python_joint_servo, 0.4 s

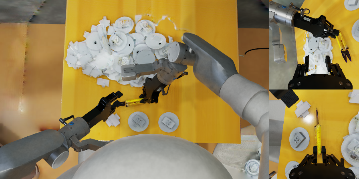R joints 45 15 -85 -52 17 18 62, 308 -1 33, -38 43 -82, 93 16 -34, 10. L joints -1 58 68 -108 40 10 10, 285 81 131, 61 -64 -47, -51 13 -85, 37. Camera 124 22 1261, 17 1 -99, 4 -100 0
right.servo_j([0.789, 0.262, -1.482, -0.903, 0.290, 0.307, 1.083])
right.gripper.move(0.010)
left.servo_j([-0.021, 1.006, 1.183, -1.880, 0.705, 0.171, 0.171])
left.gripper.move(0.037)

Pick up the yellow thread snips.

right.servo_j([0.738, 0.464, -1.318, -1.324, 0.434, 0.735, 0.885])
right.gripper.move(0.000)
left.gripper.move(0.038)
